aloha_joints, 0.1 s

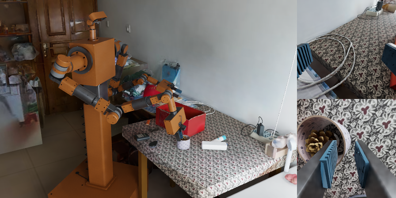R joints 148 -99 -86 -55 -2 100 16, 631 -169 77, 21 14 -97, -19 -96 -18, 21. L joints -70 -87 106 -138 21 51 -17, 470 396 141, 93 1 -37, 1 -100 -2, 88. Camera 995 -1672 873, -33 88 -34, 94 35 0
[-1.220, -1.510, 1.850, -2.403, 0.372, 0.897, -0.294, 1.00, 2.584, -1.729, -1.493, -0.951, -0.028, 1.740, 0.286, 0.24]

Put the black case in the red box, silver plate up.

[-1.220, -1.510, 1.850, -2.403, 0.372, 0.897, -0.294, 1.00, 2.586, -1.727, -1.492, -0.952, -0.028, 1.738, 0.285, 0.24]
